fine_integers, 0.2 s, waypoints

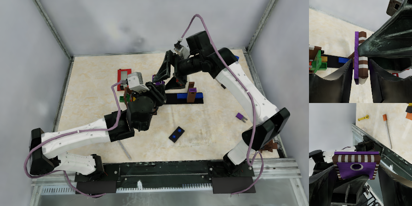R 255 -2 355, 16 82 -55, 4 -56 -83, 68. L 241 6 346, 97 -24 -8, -15 -81 56, 26. Camera -194 7 963, 51 2 -86, -2 -100 -4
25495,-214,35453,-21567,463,-1988,6825,24120,554,34613,19467,3516,16627,2629

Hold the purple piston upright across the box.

25494,-215,35446,-21568,463,-1987,2752,23941,420,34027,19525,3479,16637,2464
